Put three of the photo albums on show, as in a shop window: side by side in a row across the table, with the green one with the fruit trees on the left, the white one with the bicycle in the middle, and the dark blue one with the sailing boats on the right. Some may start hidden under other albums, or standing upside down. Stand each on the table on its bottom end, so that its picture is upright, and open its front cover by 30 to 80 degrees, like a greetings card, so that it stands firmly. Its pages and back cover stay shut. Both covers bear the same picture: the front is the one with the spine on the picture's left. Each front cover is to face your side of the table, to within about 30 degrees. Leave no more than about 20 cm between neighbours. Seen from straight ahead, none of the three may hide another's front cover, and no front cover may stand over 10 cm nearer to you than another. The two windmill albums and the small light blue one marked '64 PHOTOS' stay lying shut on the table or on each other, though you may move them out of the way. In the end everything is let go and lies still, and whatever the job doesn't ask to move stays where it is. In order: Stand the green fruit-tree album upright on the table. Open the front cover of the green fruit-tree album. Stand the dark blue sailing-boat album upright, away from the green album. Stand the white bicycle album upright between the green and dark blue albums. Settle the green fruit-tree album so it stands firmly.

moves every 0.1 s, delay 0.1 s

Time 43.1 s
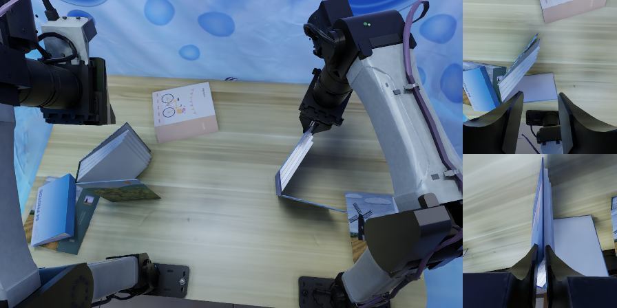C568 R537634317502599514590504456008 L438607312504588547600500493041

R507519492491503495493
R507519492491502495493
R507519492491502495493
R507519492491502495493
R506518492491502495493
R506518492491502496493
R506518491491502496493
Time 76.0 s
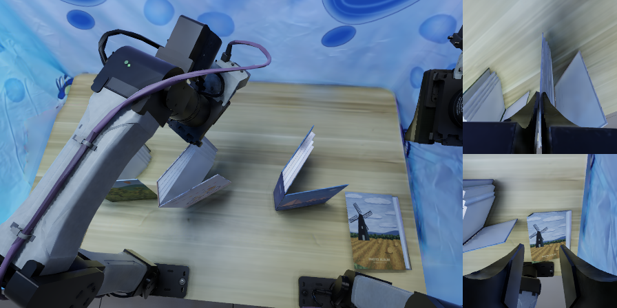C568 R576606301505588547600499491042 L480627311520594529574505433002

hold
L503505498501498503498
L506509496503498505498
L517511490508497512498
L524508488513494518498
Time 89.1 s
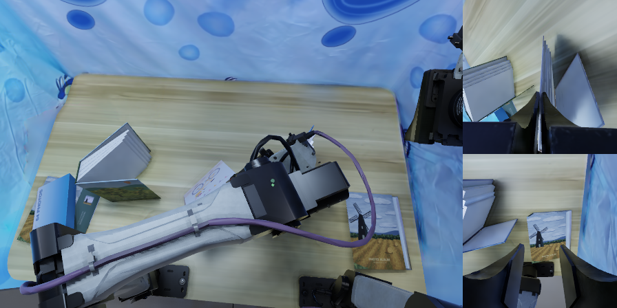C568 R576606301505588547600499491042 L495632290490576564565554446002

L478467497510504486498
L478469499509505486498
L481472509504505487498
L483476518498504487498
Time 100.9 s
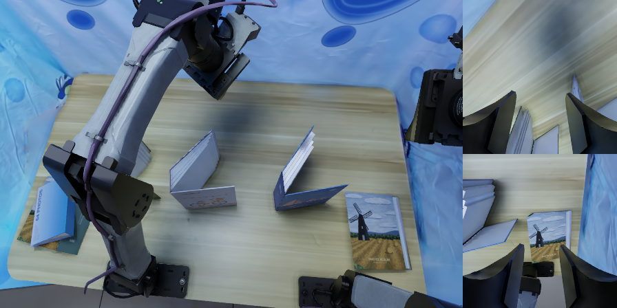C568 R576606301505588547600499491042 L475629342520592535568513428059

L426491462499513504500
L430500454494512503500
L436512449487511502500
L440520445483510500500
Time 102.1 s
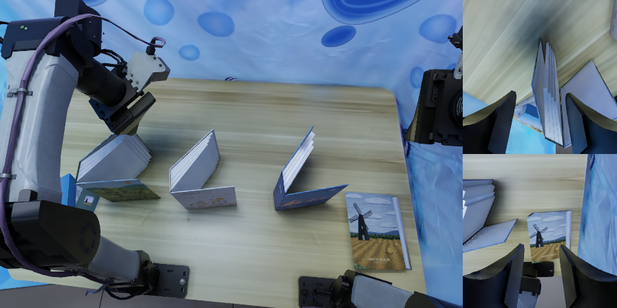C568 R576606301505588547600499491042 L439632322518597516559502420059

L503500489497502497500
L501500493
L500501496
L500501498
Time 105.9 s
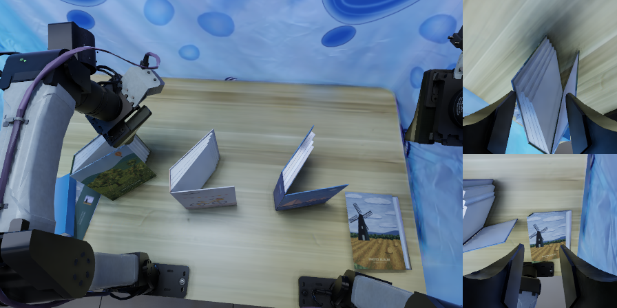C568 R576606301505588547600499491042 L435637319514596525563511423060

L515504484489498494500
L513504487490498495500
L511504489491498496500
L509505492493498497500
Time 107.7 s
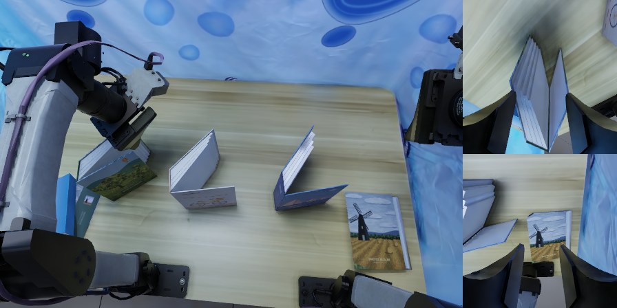C568 R576606301505588547600499491042 L439636315519597517565501424060

L502490497497500499500
L500483501
L496483509504500501500
L492487515506499501500
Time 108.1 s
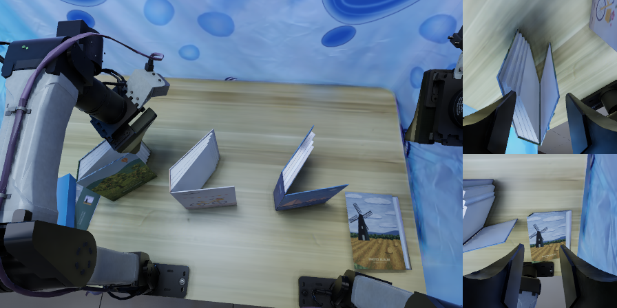C568 R576606301505588547600499491042 L440633313520597511565495425060

L486493521506497502500
L481496526507495502500
L480495527508494502500
L481494525508495502500
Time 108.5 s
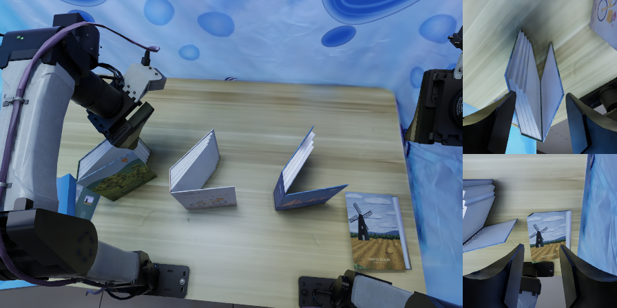C568 R576606301505588547600499491042 L437634316520597510569493428060

L486493522509497503500
L490493519509499503500
L492493516508500503500
L492493516508500503500
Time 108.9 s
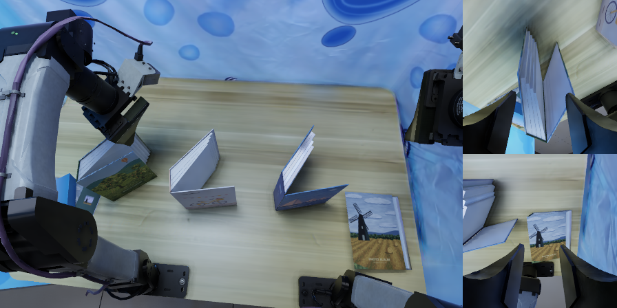C568 R576606301505588547600499491042 L436634317520597510570493429060

L491493516508500503500
L492493515508500503500
L492494514508500503500
L493496512507500502500
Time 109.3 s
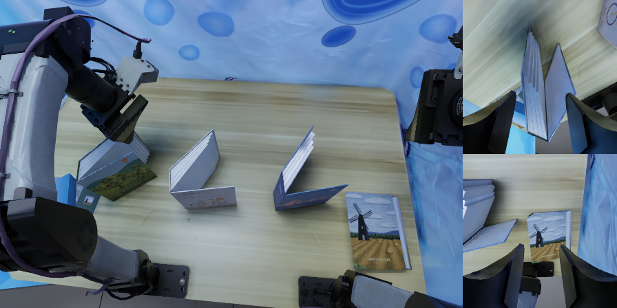C568 R576606301505588547600499491042 L436633319520597513571495429060

L494497510506501502500
L496497507504501502500
L497497504503501502500
L498498502
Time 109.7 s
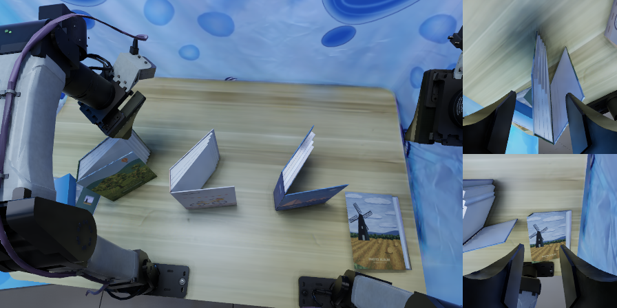C568 R576606301505588547600499491042 L434633321519597517571499429060

hold
hold
L501499498
L501499498
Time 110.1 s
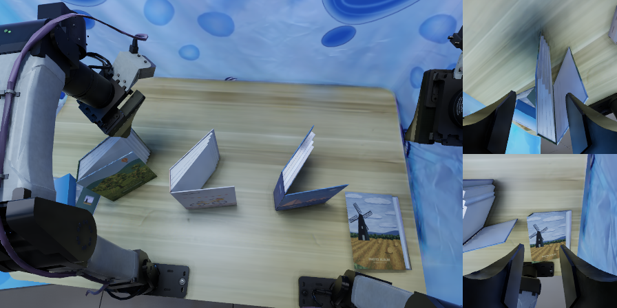C568 R576606301505588547600499491042 L434633321518597518570500429060

L501499498
L501499498
L501499498
L501499498
L500499498
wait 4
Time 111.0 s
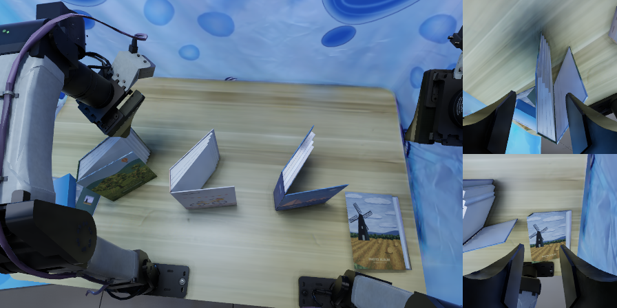C568 R576606301505588547600499491042 L434632321518597518570500429060

hold
L500505499499500500484
L500509499499500500484
L501518500499500500490
L501525502
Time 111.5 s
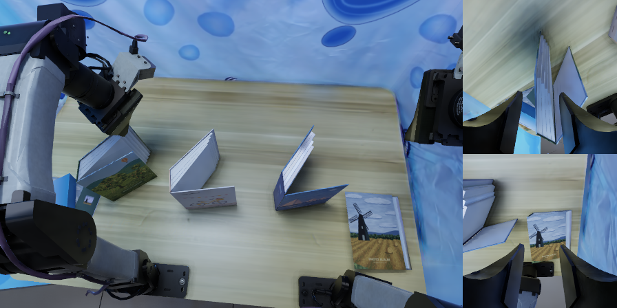C568 R576606301505588547600499491042 L434635320518597517570499429044

L502529506
L503528509
L503523510
L504518510
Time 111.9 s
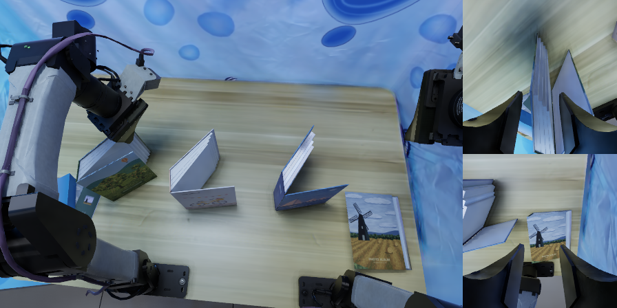C568 R576606301505588547600499491042 L434643321518597516570498429044

L503511508
L502507506
L502504503
L502504502
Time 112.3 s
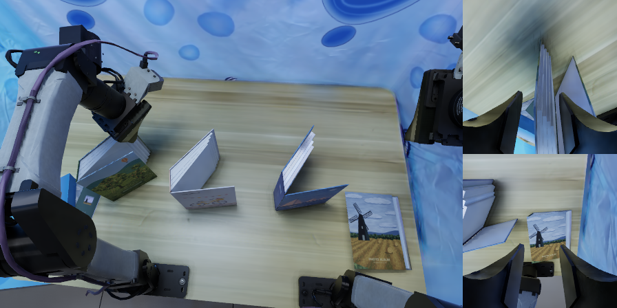C568 R576606301505588547600499491042 L435644322518597518570500429044

L502504500
L502504500
L502504500
L502503500
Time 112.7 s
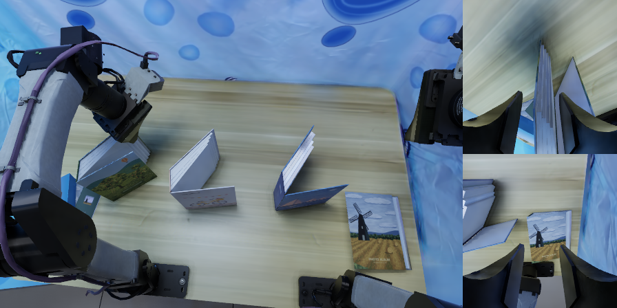C568 R576606301505588547600499491042 L435645322518597517570500429044

hold
hold
hold
hold
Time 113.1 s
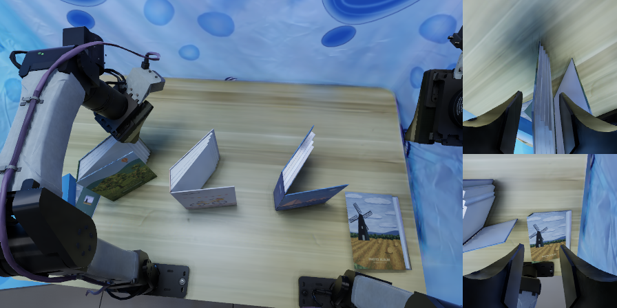C568 R576606301505588547600499491042 L435645322518597517571500429044

L499500500500500500460
L500500500500500500460
L500500500500500500474
L500500500500500499490
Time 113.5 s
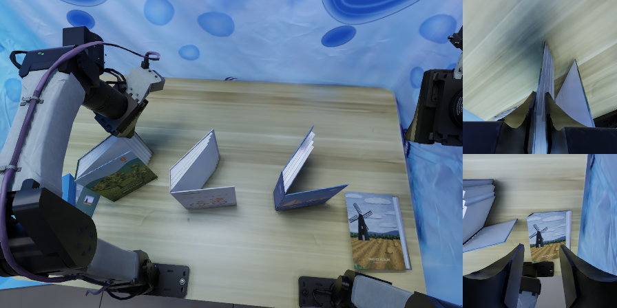C568 R576606301505588547600499491042 L435645322517597518571500429009

L500500500500500499491
L500500500500501499491
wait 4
L505495496503501502492
L508491492507501505492
L515483484514500510492
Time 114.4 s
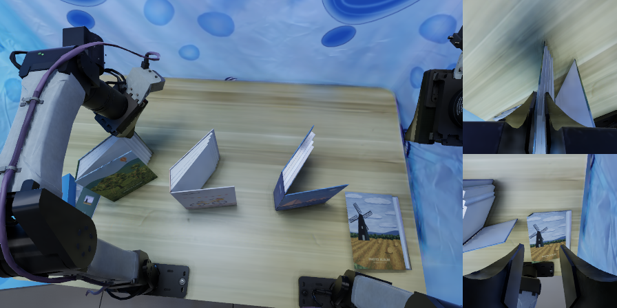C568 R576606301505588547600499491042 L437645321516597520569503428009

L519475478521499515492
L521472476527497519492
L517471478531495521492
L512477484531492521492
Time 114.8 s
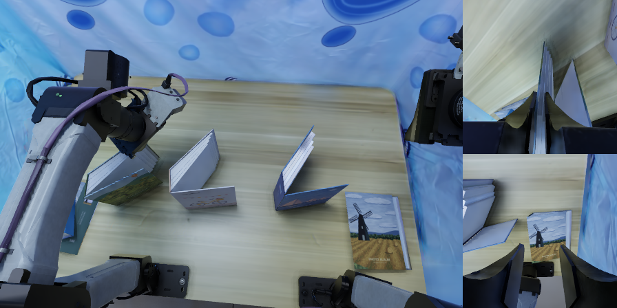C568 R576606301505588547600499491042 L448639308505592540561528426009

L507482488531490520492
L497483495528489514492
L490480499525489508492
L482475503521490501492
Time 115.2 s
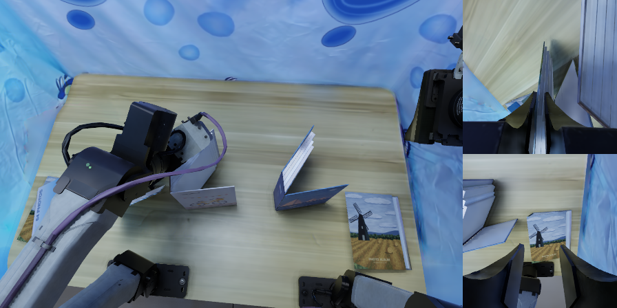C568 R576606301505588547600499491042 L452639302496583555557547433009

L481473504518493498492
L483475503514496496492
L484478503512498495492
L488482503509501494492
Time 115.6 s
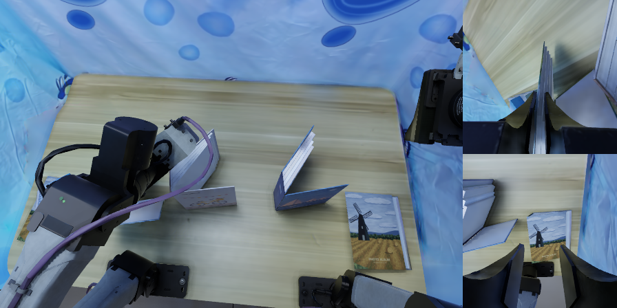C568 R576606301505588547600499491042 L446633300497576564564551443009

L490483502508503494492
L491485509504504494492
L492487515499504494492
L491490529491504493492
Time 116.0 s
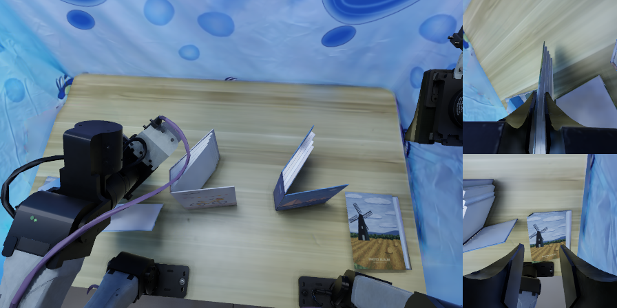C568 R576606301505588547600499491042 L442632299502576565568546444008

L492489541485505492492
L492494550481505491492
L493500550479506491492
L493508544478505491492
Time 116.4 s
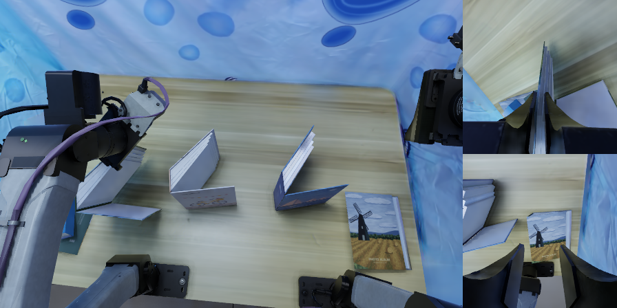C568 R576606301505588547600499491042 L438635315510591540572521434008

L493514539477505491492
L494518526481504493492
L496518514485503495492
L499513502490502497492
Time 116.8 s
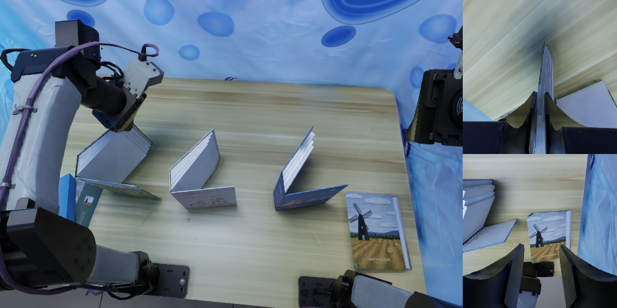C568 R576606301505588547600499491042 L436643325518596522571503429008

L500507499495501498492
L500503499
L500504499
L500504499
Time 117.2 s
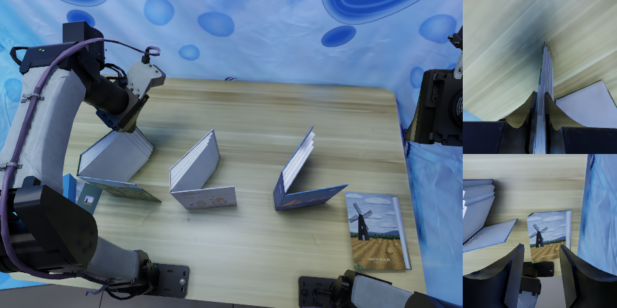C568 R576606301505588547600499491042 L436644326519596521570502429008

L500504499
L499504499
L500504499
L500504499
L500503499
L500504499
L499503499
L499503499
L499503499
L499501499
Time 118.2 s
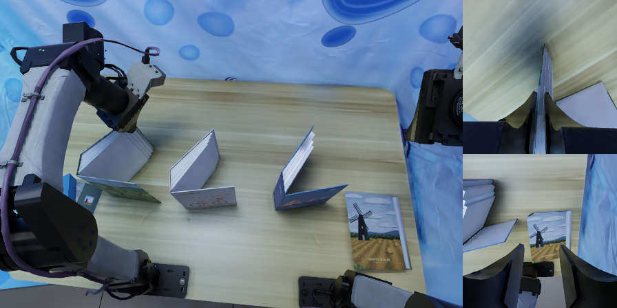C568 R576606301505588547600499491042 L436645326520596520570500429008

L499501498
L499501498
L499501498498500501540
L499501498498500501540
L499500499499500501536
L499497499500500501507
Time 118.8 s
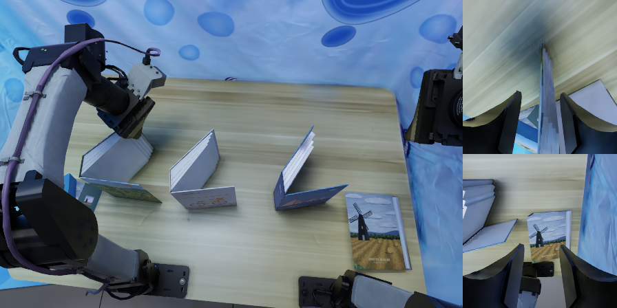C568 R576606301505588547600499491042 L436646325520596518570499429050

L499496500
L499496500
L499496501
L499496501
